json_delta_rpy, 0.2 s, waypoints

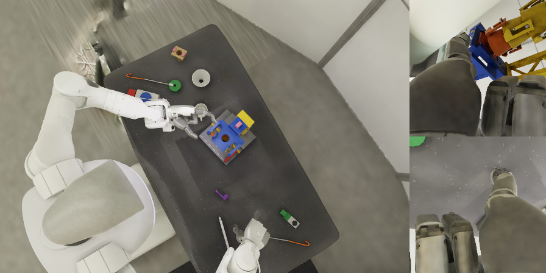R 446 -310 136, -4 8 -100, -100 2 4, 83, tips -59 -51 198, -59 -148 197, -23 -77 97, -4 -81 91, 15 -88 82. L 480 95 212, 23 -97 -5, 97 23 -9, 83, tips -56 52 200, -55 150 198, -21 75 100, -1 76 94, 18 83 84. Camera 385 -87 1322, 8 14 -99, 87 -50 0

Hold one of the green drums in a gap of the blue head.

{"right": {"position": {"x": 1.4, "y": -7.5, "z": -6.5}, "rotation": {"roll": -1.2, "pitch": 0.0, "yaw": -0.5}, "grip": 0.86, "thumb": {"thumb_x": -0.4, "thumb_y": 0.9, "thumb_z": -0.1}}, "left": {"position": {"x": -4.3, "y": 4.3, "z": 1.9}, "rotation": {"roll": -0.1, "pitch": 0.0, "yaw": 0.0}, "grip": 0.87, "thumb": {"thumb_x": 0.0, "thumb_y": 0.1, "thumb_z": 0.0}, "index": {"index_x": 0.1, "index_y": -0.1, "index_z": 0.0}}}
